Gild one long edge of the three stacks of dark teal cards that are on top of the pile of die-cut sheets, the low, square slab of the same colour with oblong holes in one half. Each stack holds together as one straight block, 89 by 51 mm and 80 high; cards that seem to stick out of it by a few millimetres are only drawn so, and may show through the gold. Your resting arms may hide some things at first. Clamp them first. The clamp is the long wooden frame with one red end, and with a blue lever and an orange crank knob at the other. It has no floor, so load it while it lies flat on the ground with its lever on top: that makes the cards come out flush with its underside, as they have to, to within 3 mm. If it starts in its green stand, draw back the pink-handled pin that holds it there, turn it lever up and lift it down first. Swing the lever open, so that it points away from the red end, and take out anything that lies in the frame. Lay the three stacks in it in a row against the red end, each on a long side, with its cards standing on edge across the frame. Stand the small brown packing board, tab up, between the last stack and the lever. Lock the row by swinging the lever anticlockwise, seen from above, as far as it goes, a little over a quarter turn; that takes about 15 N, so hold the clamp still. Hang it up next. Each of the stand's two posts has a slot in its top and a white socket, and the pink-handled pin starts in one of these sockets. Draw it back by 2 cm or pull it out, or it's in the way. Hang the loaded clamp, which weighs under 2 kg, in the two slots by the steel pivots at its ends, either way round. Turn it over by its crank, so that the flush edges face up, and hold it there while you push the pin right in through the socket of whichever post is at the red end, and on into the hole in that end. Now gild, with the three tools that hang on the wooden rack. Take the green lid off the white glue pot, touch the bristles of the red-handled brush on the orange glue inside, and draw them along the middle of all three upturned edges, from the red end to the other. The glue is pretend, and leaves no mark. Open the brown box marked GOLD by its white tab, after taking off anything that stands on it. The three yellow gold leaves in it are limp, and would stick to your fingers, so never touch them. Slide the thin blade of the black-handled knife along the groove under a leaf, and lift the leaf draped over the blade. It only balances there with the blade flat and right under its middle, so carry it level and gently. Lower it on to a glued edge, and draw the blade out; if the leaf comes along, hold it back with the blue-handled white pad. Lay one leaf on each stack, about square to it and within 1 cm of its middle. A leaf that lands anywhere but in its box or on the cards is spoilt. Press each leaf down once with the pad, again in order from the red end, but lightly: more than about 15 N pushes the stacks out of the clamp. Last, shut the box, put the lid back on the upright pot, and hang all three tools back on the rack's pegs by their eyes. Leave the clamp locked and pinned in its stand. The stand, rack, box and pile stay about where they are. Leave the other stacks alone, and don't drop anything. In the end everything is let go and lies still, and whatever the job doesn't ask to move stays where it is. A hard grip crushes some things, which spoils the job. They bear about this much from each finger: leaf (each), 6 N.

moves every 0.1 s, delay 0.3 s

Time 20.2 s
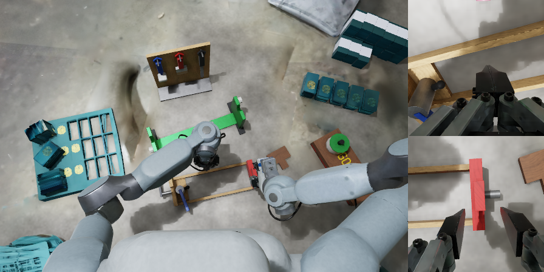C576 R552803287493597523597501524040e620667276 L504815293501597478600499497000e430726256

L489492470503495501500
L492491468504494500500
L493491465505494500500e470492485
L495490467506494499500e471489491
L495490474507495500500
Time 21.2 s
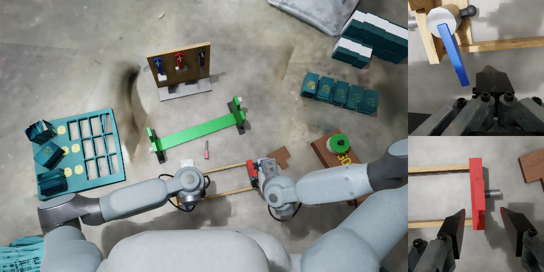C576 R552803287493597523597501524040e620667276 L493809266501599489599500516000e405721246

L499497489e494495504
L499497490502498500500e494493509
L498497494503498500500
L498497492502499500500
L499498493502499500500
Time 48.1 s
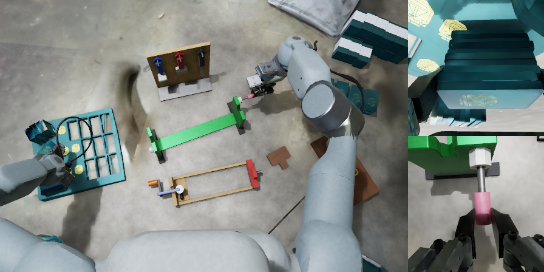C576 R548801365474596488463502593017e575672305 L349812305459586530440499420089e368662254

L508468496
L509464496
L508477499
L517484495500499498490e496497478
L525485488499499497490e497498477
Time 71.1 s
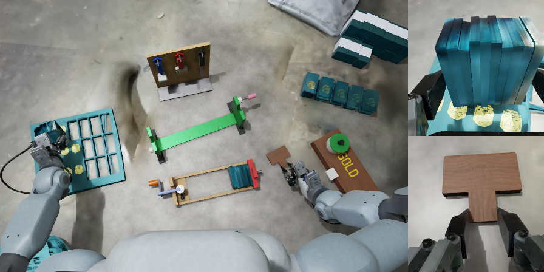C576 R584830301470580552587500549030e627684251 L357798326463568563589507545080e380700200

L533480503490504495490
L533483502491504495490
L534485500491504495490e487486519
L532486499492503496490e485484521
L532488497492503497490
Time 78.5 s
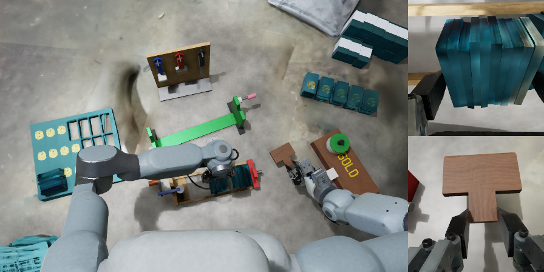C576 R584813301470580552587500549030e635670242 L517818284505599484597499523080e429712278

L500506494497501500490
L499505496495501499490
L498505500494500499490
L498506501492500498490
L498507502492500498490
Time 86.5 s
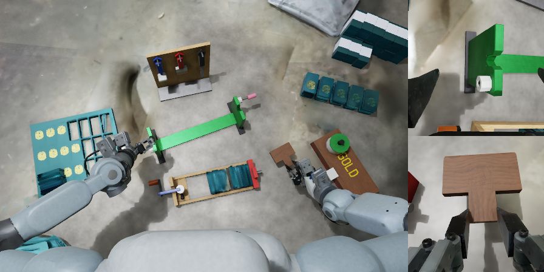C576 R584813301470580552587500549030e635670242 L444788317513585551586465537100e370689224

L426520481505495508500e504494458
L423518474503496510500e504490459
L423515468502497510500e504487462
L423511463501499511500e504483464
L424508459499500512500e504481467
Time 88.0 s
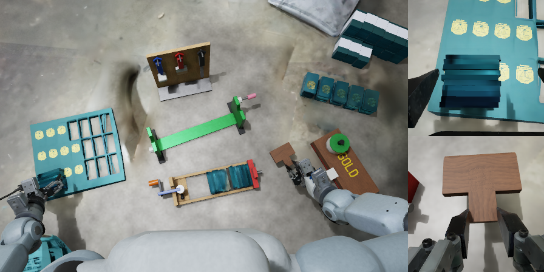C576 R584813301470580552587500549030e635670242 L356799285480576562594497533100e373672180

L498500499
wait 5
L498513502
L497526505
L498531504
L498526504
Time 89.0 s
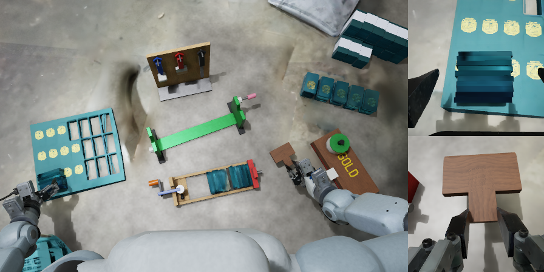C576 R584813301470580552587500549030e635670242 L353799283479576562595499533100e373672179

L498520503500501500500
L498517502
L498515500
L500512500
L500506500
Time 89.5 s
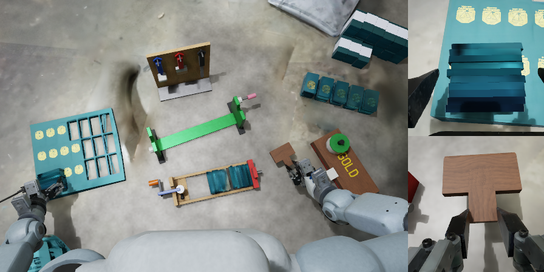C576 R584813301470580552587500549030e635670242 L352811285480576562595499532100e376682183

L500505500
L500507500
L501508500
L500508500
L500508500
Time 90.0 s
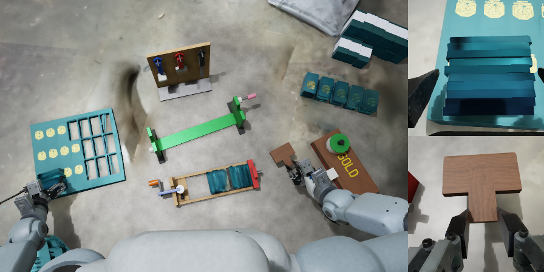C576 R584813301470580552587500549030e635670242 L351815285480576562595499532100e377686184

L500505499499500500460
L501502500499500500460
L500500500500500500460
L499500500500500500460
L499500500500500500460
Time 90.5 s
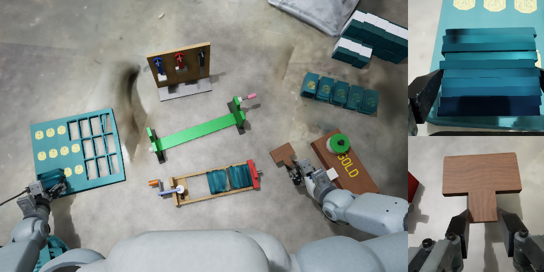C576 R584813301470580552587500549030e635670242 L352819285480576562595499532089e378689185

L499500500500499500460
hold
hold
hold
hold
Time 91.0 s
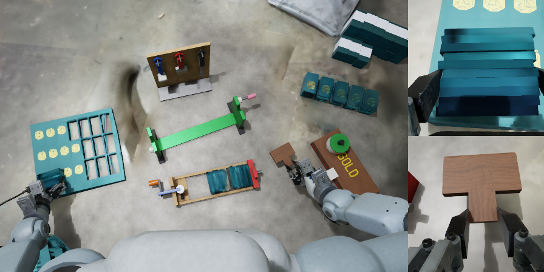C576 R584813301470580552587500549030e635670242 L352819285480576562595499532088e378689185

R497493499506495497490
R494485499512490494490
R492484494513488494490
R492484494513488495490
R494484494513489495490
R494484495513489494490
R494485495512488494490
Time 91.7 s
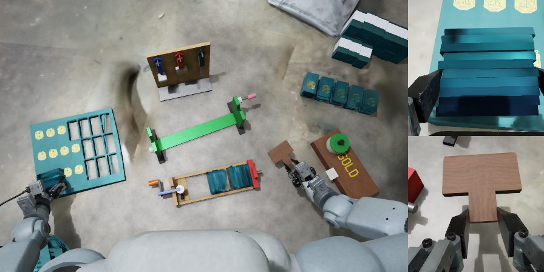C576 R582806302468573561578484560030e636669241 L352819285480576562595499532088e378689185

R493484496513488494490
R495485496513489494490
R495487495513489494490
R496489496513488494490
R496491496513488494490
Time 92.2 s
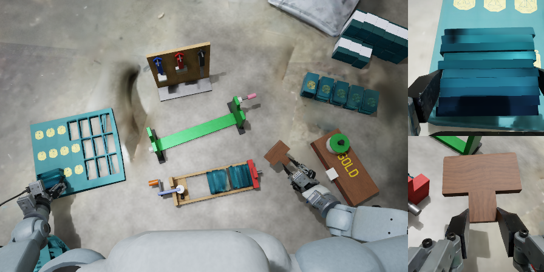C576 R577797300461560570560459569030e636669239 L352819285480576562595499532088e378689185

R496491497513489494490
R495492496513489493490
R495493497513488493490
R495494497513488494490
R496496498514489494490
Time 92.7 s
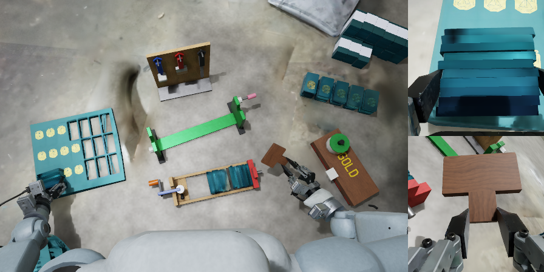C576 R574789299451547574539436566030e636670239 L352819285480576562595499532088e378689185

R495497497513488494490
R495498497513488493490
R497497499514489493490
R495497499514488494490
R495497498514488494490
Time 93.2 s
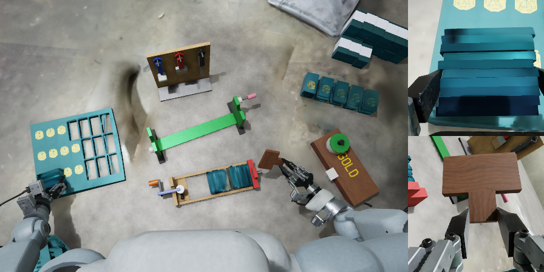C576 R569785297440535572517418554030e634673241 L352819285480576562595499532088e378689185

R495497499514489493490
R495496500514489493490
R495496500514488494490
R495496500514488494490e498505499
R495496500514488493490e499504499
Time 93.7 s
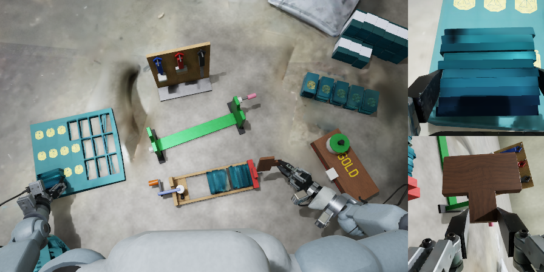C576 R566783296428525565497406533030e633677243 L352819285480576562595499532088e378689185

R496495501514489494490
R496496501512490495490 L505486500500502500490
R496496503511492496490 L510472500500504500490
R496496502510493496490 L516463503501506500490
R498498502506496497490 L513476504501504500490
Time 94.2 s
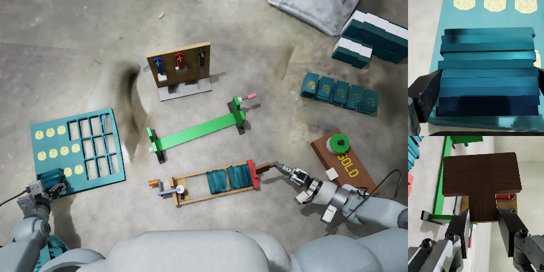C576 R563781294418520553481402507030e632678244 L352818284480576561595499532088e378688185

R496497501508493497490 L522485503500506499490
R494495499512489495490 L531486502500509499490
R494494502514489494490e500498501 L538485503501512499490
R494494501515489494490e501498500 L539488503501513499490
R495494502515489494490 L540490502501513499490
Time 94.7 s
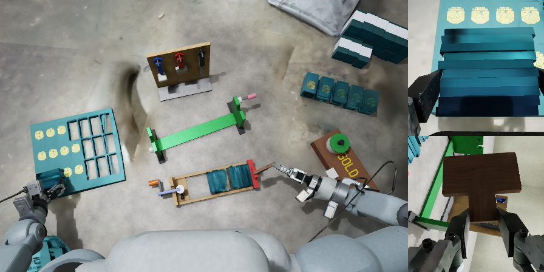C576 R560779293412518544474404488030e632678246 L358807284484577562597500525088e374677183

R495495502514488494490 L540489503501512499490
R495493503515488494490 L542489502500512499490
R494493502515489494490 L541489502500512499490
R493493501514489494490 L541489502501512499490
R492493500514488495490 L540489502501513499490
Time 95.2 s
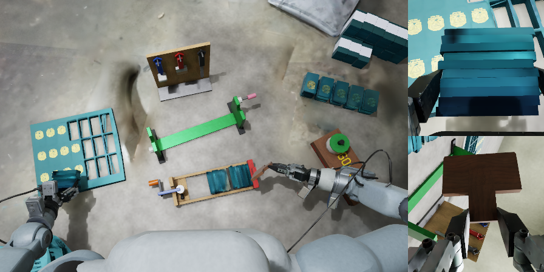C576 R557777292406519528470414458030e632676247 L375802283497577564600500505088e371669184

R492494501515488495490 L541489501500513499490
R493495501514488494490 L542489501500512499490
R493495501514489494490 L542490500500512498490
R492496501515489495490 L542490499500512498490
R492498500514488495490 L541490499500512499490
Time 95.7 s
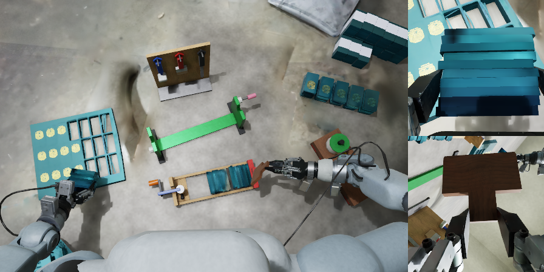C576 R554775291404526512473432432030e632672249 L393797283510577563599501484088e368664187

R492499500514488495490 L542489499500513499490
R492500501514488495490 L541489499500513498490
R492501500514488495490 L541490499500512498490
R491502501515488495490e501498497 L542490499500512499490
R491502500514488495490e502499497 L542488500500512499490
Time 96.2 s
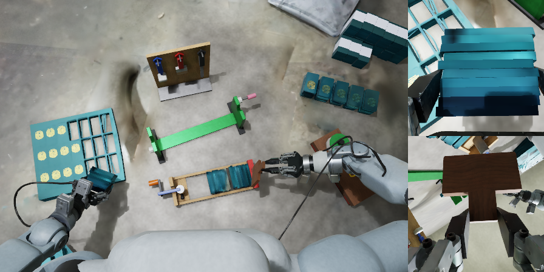C576 R551776290406535499484455412030e633669251 L411792282523577560593500464088e365661192

R491503500514489495490 L542488501501512498490
R491505499514488495490 L542488500501512498490
R493500501508493498490 L527492499500508498490
R493500502507495498490 L524492500500507498490
R495504500509493497490 L525493499500508499490
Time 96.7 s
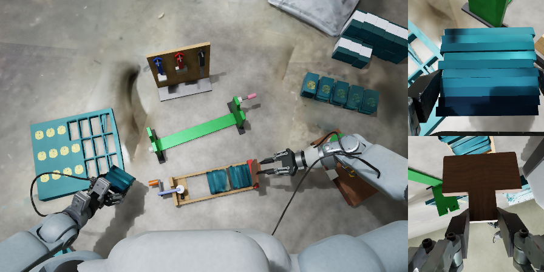C576 R548779289413548489501479402030e633668251 L429788281534577554584500446088e364661197

R493502500509493497490 L528492499500508499490
R495500501505496499490 L519494499500505499490
R496499501504496499490 L517494499500504498490
R498502501505496498490e501503496 L516495498500505499490
R495500502505497499490e501504495 L516495499500504499490
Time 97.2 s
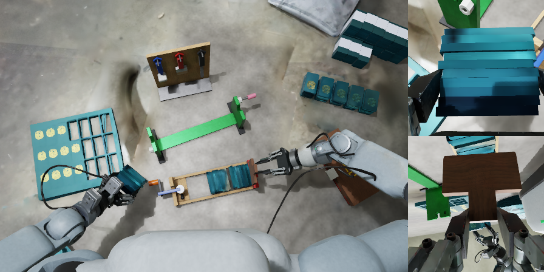C576 R546781289417555486512493401030e633667252 L439785281540577550578500437088e363662200

R496500500503497499490 L515496499500503499490
R497501499503497499490 L514496498500503498490
R497501500503498499490 L514495498500504498490
R497500500503498499490 L513495499500504499490
R498501501503497499490 L513496499500503499490
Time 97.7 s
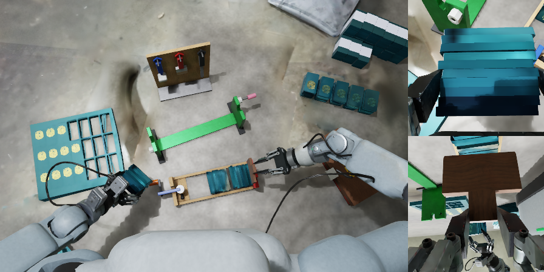C576 R545782289420558485518499402030e633667251 L444784281543577547574500433088e363664200

R498500502 L510497498
R498499502 L507497497
R499499502 L505498498
L505498499
L505497499
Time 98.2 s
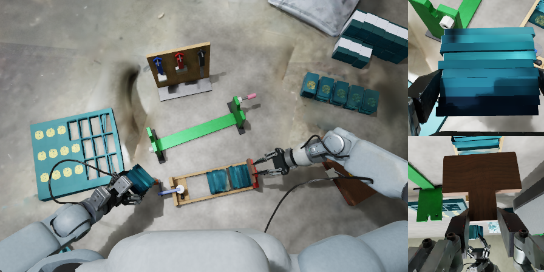C576 R545782289422560484522502402030e633667251 L447783280544577546572500431088e364665200

L505498498
L504498499
L502499500
hold
hold
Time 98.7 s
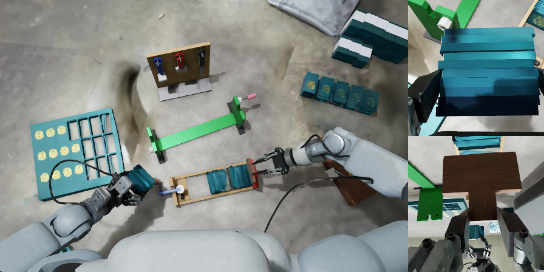C576 R544782289422560484522503402030e633667251 L448783280545577546572499430088e364665200

hold
L503501499500502500490e501503498
L510506497500504499490e505513493
L518513496500507499490e510526488
L528520494500511499490e516539487
L540523496500513499490e522550490
L551524498499515499490e527558496
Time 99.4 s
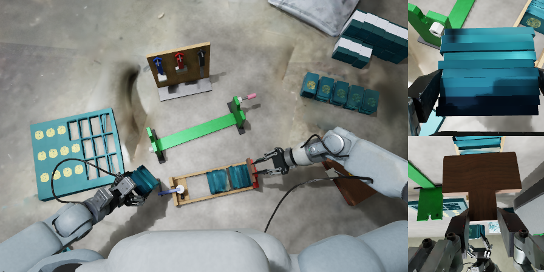C576 R544782289422560484522503402030e633667251 L452784279549576543567499426088e366670198

L560522501499518498490e531562506
L563519505500518499490e534560515
L560516508501517500490e534554522
L554510509501515500490e531544525
L541506509501512501490e525533524
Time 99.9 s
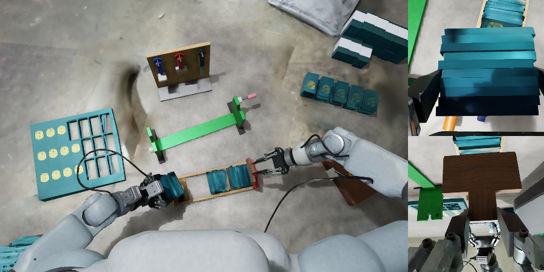C576 R544782289422560484522503402030e633667251 L476795275560576526543497410088e377695196

L525503507500507501490e515519516
L510502503e507508507
L502502500
hold
hold
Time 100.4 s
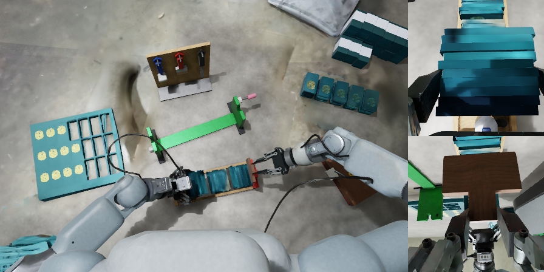C576 R544782289422560484522503402030e633667251 L497799277564576514522499403088e390713205

hold
L500511499
L500521499
L499516500
L499513501
L500514502
L500516501
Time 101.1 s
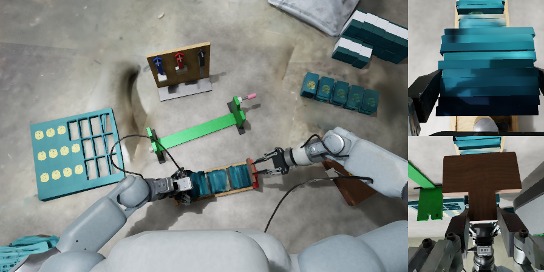C576 R544782289422560484522503402030e633667251 L497803277563576513522498403088e392714205

L499509501
L499507502
L500507502
L500508501
L500507501
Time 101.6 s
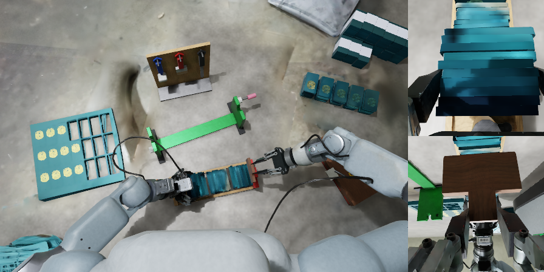C576 R544782289422560484522503402030e633667251 L497809277563576513522498403088e394716206

L500507502
L500508502
L500505501
L500502501
hold
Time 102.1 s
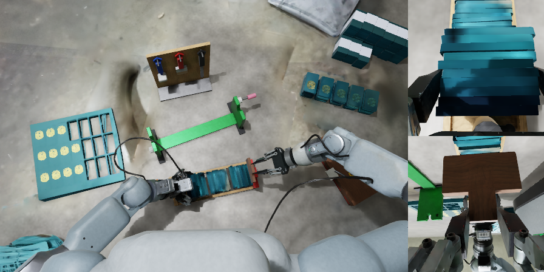C576 R544782289422560484522503402030e633667251 L497813277563576513522498403088e395717206

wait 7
L501503500
L502506501
L502508500
L501507500
L500507500
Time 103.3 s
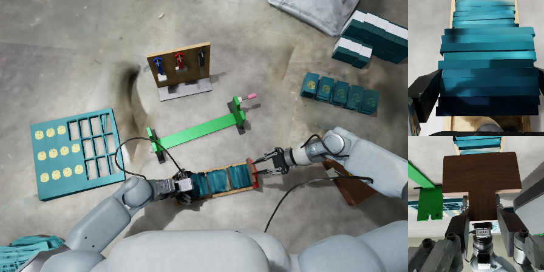C576 R544782289422560484522503402030e633667251 L497815277563576514523499403088e396718206

L500507501
L500507501
L501507500
L501507500
L500505499
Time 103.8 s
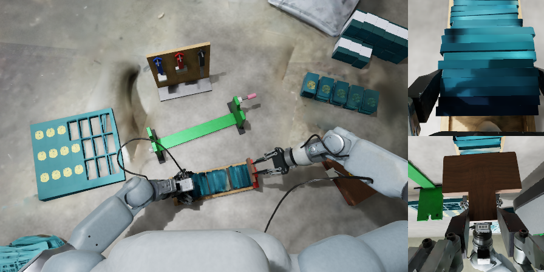C576 R544782289422560484522503402030e633667251 L498818277563576514522499403088e398719207

L502504500
L505503501
L505502501
L504502501
L506502502
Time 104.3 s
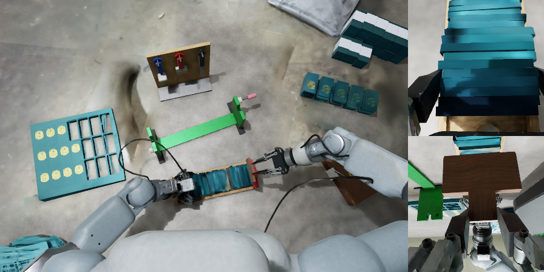C576 R544782289422560484522503402030e633667251 L499821277563576514522499403088e399720208

L506501501
L506501501
L506501501
L506501500
L505502500
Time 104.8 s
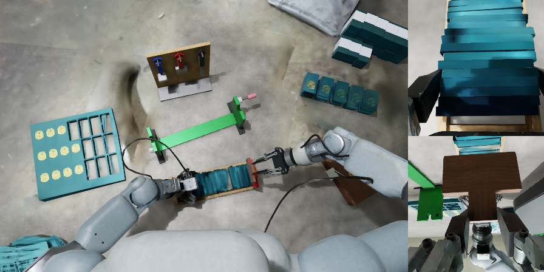C576 R544782289422560484522503402030e633667251 L501822278563576514523499403088e401722208

L500500500
L500500500
hold
hold
hold
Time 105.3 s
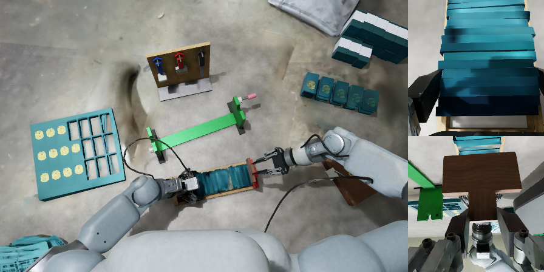C576 R544782289422560484522503402030e633667251 L502823279563576514523499403088e402722209

hold
L501501500
L501502500
L501503499
L501504499
L501504499
L501504499
L501504499
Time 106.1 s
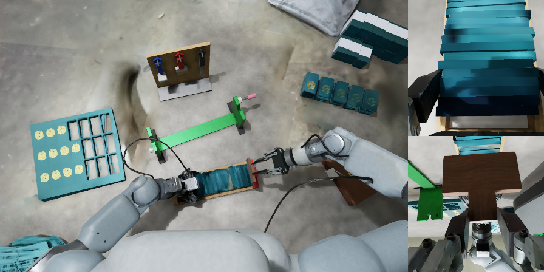C576 R544782289422560484522503402030e633667251 L502823279563576514523499403088e402722209

L501504499
L500500500
hold
hold
hold
